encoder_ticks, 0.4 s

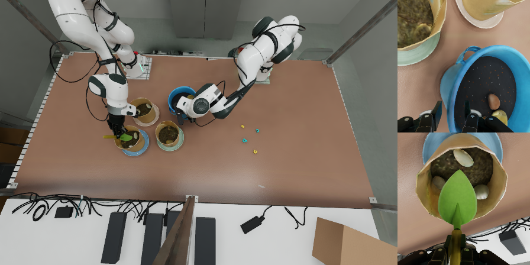R joints -13 8 25 -127 -63 149 -84, 636 -446 223, 52 -31 -80, 55 84 3, 17. L joints -26 46 -25 -72 -8 110 27, 452 -51 179, -35 -27 -90, -85 -30 42, 36. Camera 875 27 1047, -31 0 -95, -3 100 1
1902,2142,2331,608,1327,3741,1098,17,1754,2571,1764,1229,1955,3301,2351,36

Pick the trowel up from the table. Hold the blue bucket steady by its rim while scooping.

1912,2184,2323,631,1271,3745,1138,0,1754,2571,1764,1229,1955,3301,2351,36
